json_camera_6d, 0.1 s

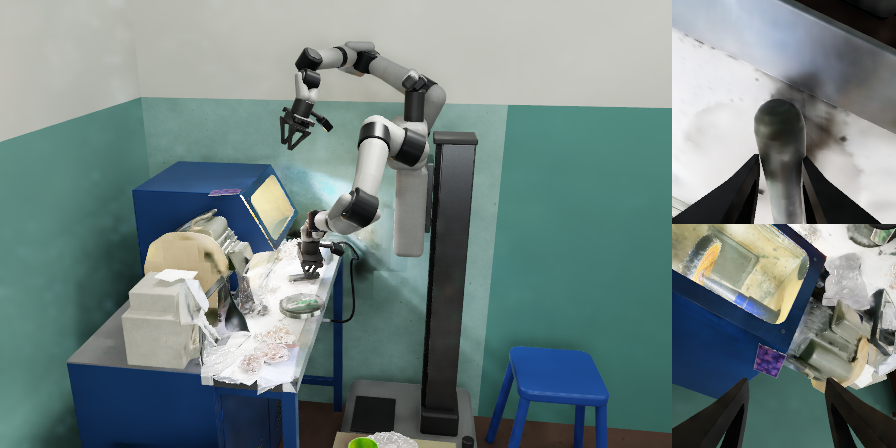R -140 -234 1730, -39 88 27, 43 44 -79, 48. L -92 160 1927, -11 85 51, 24 52 -82, 25. Camera 834, 0 -94 -34
{"right": {"position": [-0.140, -0.234, 1.730], "rotation": [0.813, 0.191, 0.550, 0.431, 0.437, -0.789], "gripper": 0.048}, "left": {"position": [-0.092, 0.160, 1.927], "rotation": [0.964, -0.031, 0.264, 0.241, 0.524, -0.817], "gripper": 0.025}}

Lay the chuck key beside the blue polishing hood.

{"right": {"position": [-0.140, -0.234, 1.730], "rotation": [0.813, 0.192, 0.549, 0.431, 0.436, -0.790], "gripper": 0.049}, "left": {"position": [-0.094, 0.159, 1.931], "rotation": [0.966, -0.031, 0.256, 0.232, 0.533, -0.814], "gripper": 0.045}}
